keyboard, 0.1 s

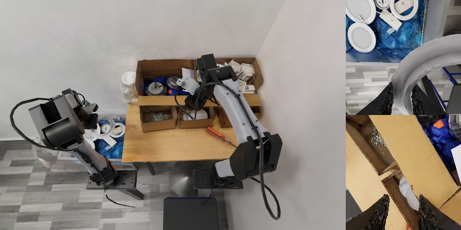R 69 653 413, -35 92 20, 52 2 85, 37. L -405 857 399, 4 100 3, 100 -4 -1, 24. Camera 848, 0 88 48, 100 0 0

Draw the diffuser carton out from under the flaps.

R> d6 s4 q6 l4 x1 L> d1 f30 s2 x5
